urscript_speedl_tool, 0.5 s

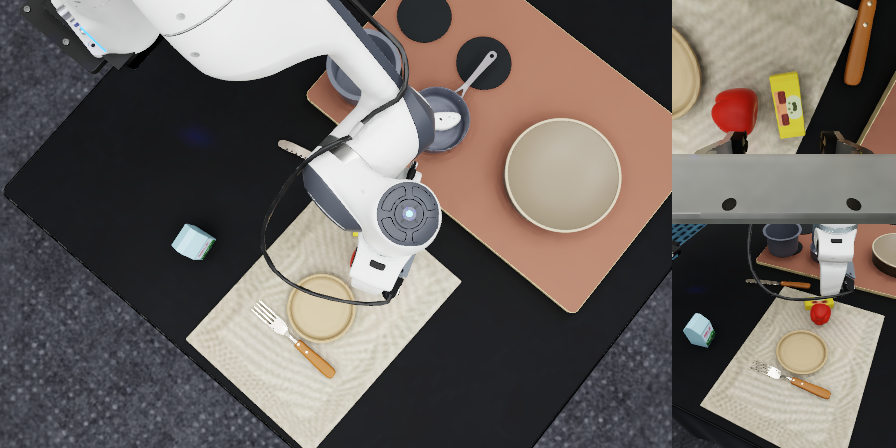R 71 783 52, -1 100 0, 37 1 93, 63. Camera 880, -1 100 9, 100 1 0

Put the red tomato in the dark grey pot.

speedl(in_tool([0.007, -0.066, 0.002, 0.00, 0.00, 0.11]), a=5)
rq_move(53)
